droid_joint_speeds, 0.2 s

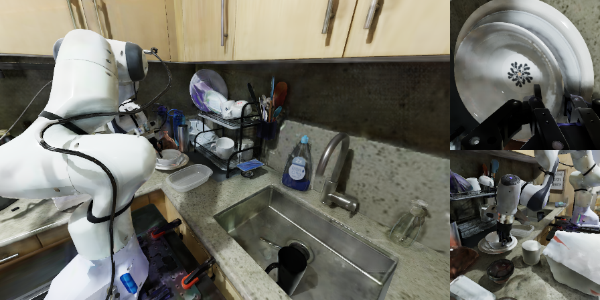R joints 62 40 0 -97 -32 132 25, 363 556 219, 32 -20 -93, -80 46 -38, 21. Camera -14 -397 702, 63 66 -41, 73 -69 2

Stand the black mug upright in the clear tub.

[0.03, -0.16, 0.04, -0.02, 0.06, -0.15, -0.05, 0.74]
